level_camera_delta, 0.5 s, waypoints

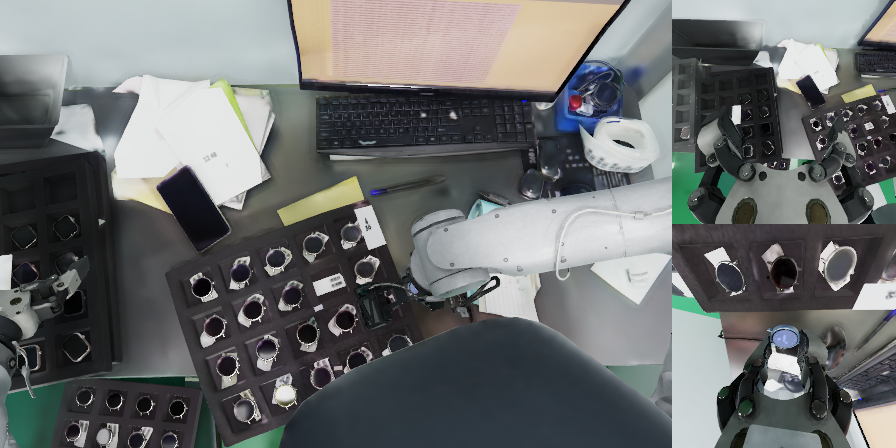R 147 915 164, 0 100 0, -32 0 95, 37. L -391 679 154, -6 57 82, 100 0 7, 121. Camera 1002, 0 96 29, 100 0 0

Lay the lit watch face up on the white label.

R359504517500498500490
